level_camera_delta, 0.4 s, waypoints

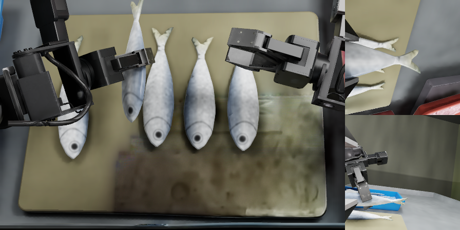R 25 628 306, -95 -6 30, -2 99 14, 73. L -136 706 324, 52 71 48, 82 -57 -5, 53. Camera 1624, -10 95 30, 99 10 0

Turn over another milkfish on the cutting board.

R500500500500500500499 L462537486494501550494
